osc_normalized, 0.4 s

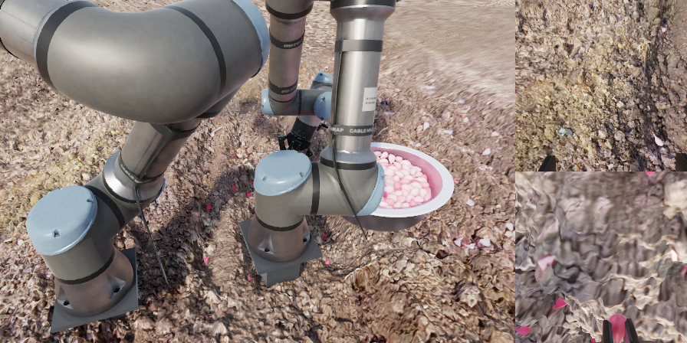R 345 -378 70, -1 37 -93, -66 -70 -28, 12. L 372 265 532, 47 -1 -88, 0 -100 1, 88. Camera -505 9 753, 75 -25 -61, -31 -95 0

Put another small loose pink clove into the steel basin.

[0.003, -0.004, 0.010, 0.000, 0.000, 0.000, 0.99, 0.000, 0.000, 0.000, 0.000, 0.000, 0.000, -1.00]
